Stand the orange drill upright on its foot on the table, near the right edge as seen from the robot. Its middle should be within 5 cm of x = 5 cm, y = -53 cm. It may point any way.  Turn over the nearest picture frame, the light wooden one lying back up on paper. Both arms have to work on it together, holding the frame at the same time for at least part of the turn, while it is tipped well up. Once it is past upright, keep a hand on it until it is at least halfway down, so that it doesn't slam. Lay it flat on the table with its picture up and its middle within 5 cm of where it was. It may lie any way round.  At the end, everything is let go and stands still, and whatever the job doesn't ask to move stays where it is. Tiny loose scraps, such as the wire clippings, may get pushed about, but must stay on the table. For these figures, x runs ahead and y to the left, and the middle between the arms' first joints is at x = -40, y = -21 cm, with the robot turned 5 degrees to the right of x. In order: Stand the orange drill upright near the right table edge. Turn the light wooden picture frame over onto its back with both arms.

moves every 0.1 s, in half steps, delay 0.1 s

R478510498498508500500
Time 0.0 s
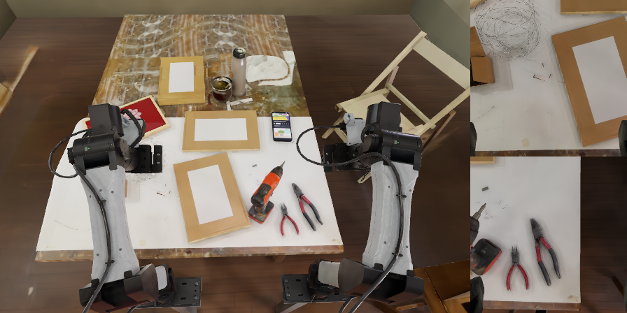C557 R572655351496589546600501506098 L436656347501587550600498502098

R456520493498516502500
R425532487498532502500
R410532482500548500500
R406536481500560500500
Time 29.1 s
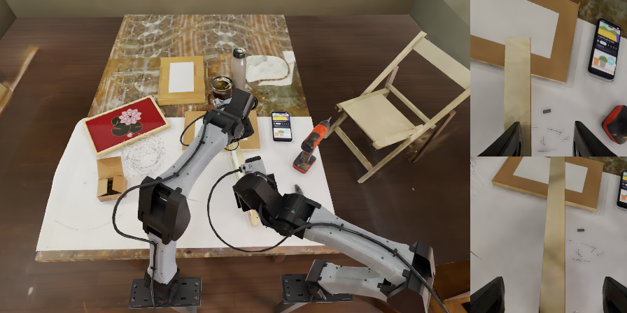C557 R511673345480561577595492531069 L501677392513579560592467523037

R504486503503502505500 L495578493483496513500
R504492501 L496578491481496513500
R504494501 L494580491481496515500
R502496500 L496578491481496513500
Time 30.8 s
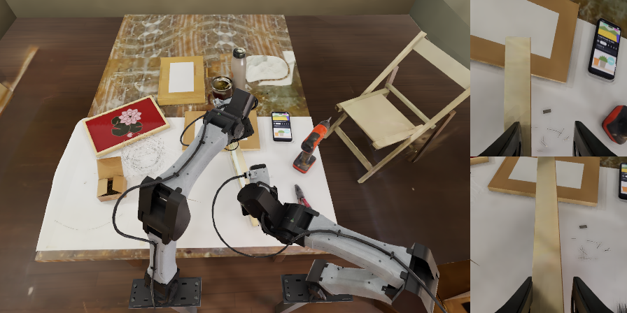C557 R512681344479557579597499526027 L501676391512580559592469524050

R507528493495500493500 L473490503496500552520
R507528493495500493500 L473494515505502558507
R507528493497500493500 L484508511508502544500
R505522495497500493500 L492518511511502529500
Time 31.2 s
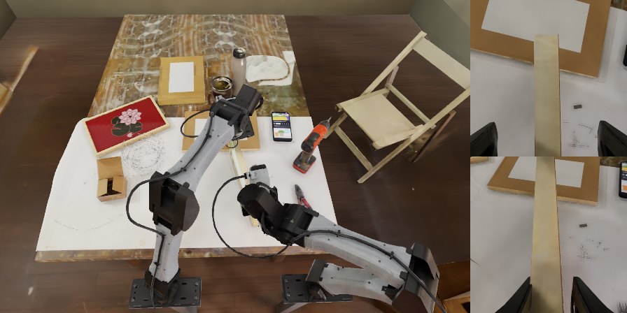C557 R512682344480558579597499526027 L496679390492584553597493525069

R503514496 L495524507509500516491
R500506498 L494536497506500513491
R500506498 L497522493506500509481
R500506498 L498506491507500507485
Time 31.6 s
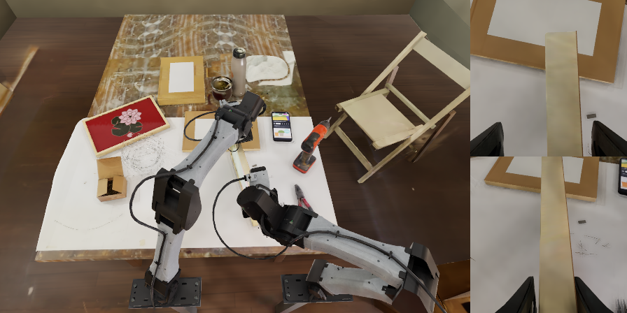C557 R513683344480559579597498526027 L495687392488584553597498525054

R500504500 L500486492509502506473
R500504500 L499478494509502506480
R500504500 L500476492509502506490
L498474491509500506500
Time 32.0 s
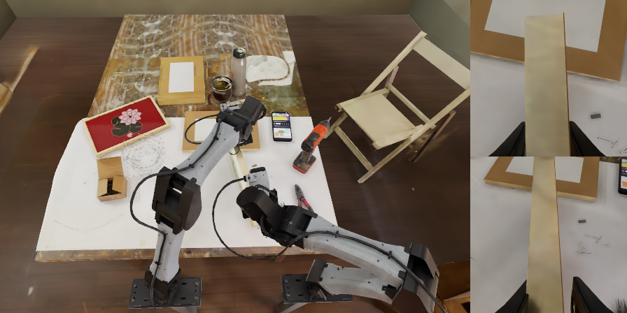C557 R512683343480559579597497526027 L496688392488584553597498525027

L498474491509500506500
L497474493509500506500
L497474493509500506500
L497474493509500504500
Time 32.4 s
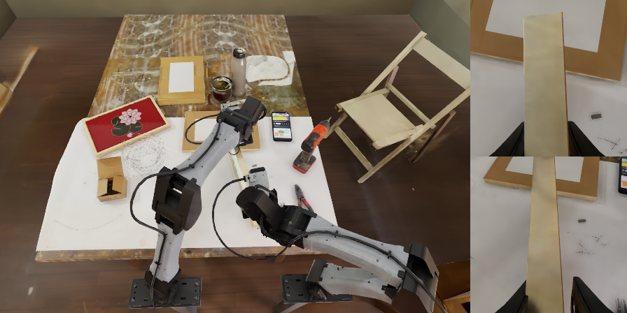C557 R513684343481559578597497526027 L496688392487583554597499524027

L497478495508500502500
L498486500
hold
hold
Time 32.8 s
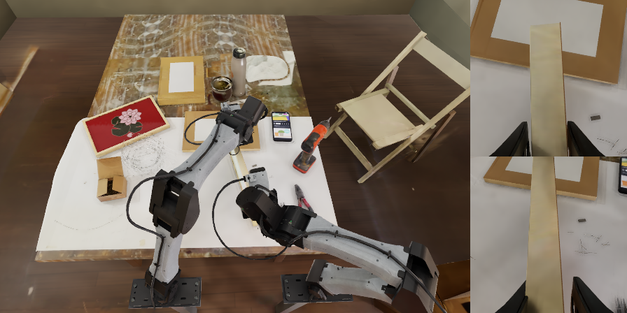C557 R513684343481559578597497526027 L495685391487581557597499524027

L500504502
L500504502
L500504500
L500504500
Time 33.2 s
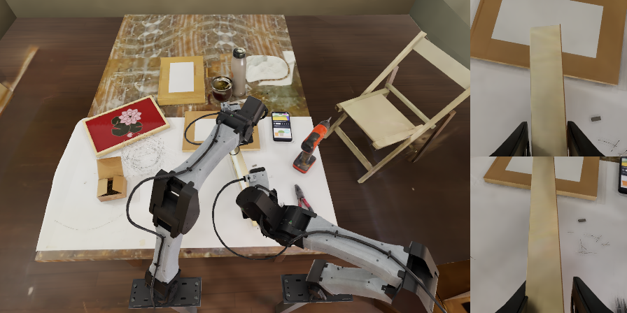C557 R513684343481559578597497526027 L495685391486581557597499524027

L500504500
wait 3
R502500500500500500473 L500502500498500500474
R500500500500500500473 L500502500498500500474
R500500500500500502482 L496504497497500504482
R506500503500502500482 L496502497497502506482
